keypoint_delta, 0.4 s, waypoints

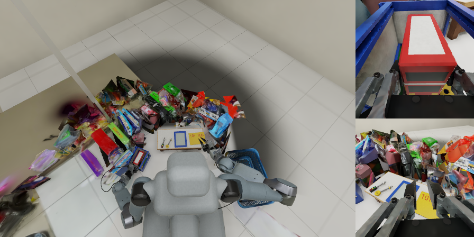R 173 1282 495, -49 37 79, 85 0 53, 20. L -367 1567 394, 37 38 85, 92 1 -40, 50. Camera 1647, 0 88 47, 100 1 0

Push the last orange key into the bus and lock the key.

R500500500496500498504500502 L500500500514499494486499506
